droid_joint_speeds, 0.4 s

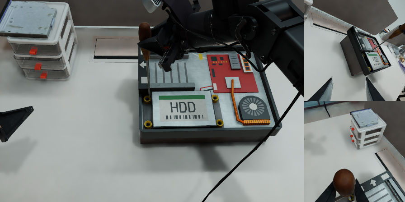R joints 25 104 106 -40 -35 -24, 410 -1 301, 33 79 -51, 92 -39 -1, 23. L joints 16 53 34 -8 54 -21, 297 240 213, 71 -64 -29, -31 -65 69, 44. Camera -11 -3 701, 57 -1 -82, 0 -100 2

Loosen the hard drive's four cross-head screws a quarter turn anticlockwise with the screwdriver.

[0.52, -0.27, -0.40, 0.38, 1.53, 0.94, 1.00, 0.00, 0.00, 0.00, 0.00, 0.00, 0.00, 0.50]
